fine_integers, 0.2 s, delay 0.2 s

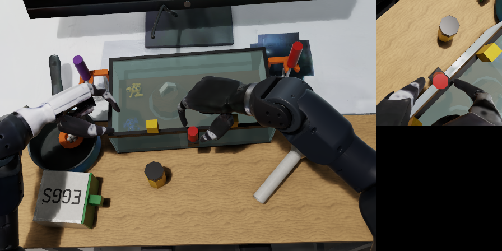R 463 4 137, -21 29 -94, 67 74 7, 38, tips 16 90 172, 17 143 187, 0 93 117, -19 97 120, -36 103 117. L 475 156 178, -17 -80 -57, 97 -23 3, 34, tips -3 92 164, -3 145 176, 10 97 112, 24 100 112, 41 104 109. Camera 148 -4 874, 40 2 -91, -2 -100 -4
46271,374,13724,-9991,-26410,-2809,3791,1627,8973,17210,1677,14322,18682,-6,9260,11715,-1858,9708,11958,-3592,10317,11664,47462,15585,17836,18595,14451,-9460,3387,-349,9199,16410,-268,14465,17579,966,9658,11247,2435,10020,11211,4121,10394,10863

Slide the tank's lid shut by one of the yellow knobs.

46714,-2765,18087,-10818,-25875,-3264,4502,1627,8973,17211,1677,14305,18679,-3,9264,11697,-1858,9708,11958,-3591,10317,11664,47554,19779,17959,17559,14637,-9781,3991,-342,9238,16398,-258,14380,17564,965,9658,11247,2435,10020,11211,4121,10395,10862
